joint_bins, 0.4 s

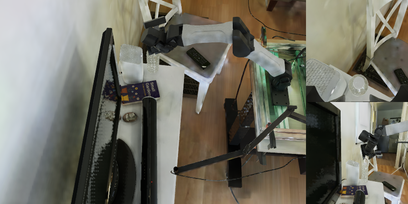R joints -4 144 130 -46 43 48, 565 -128 242, 33 -70 -63, -90 -44 2, 46. Camera 507 704 1321, 4 -46 -89, -100 -7 -1

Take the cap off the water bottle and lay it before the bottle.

121 154 155 129 128 129 163
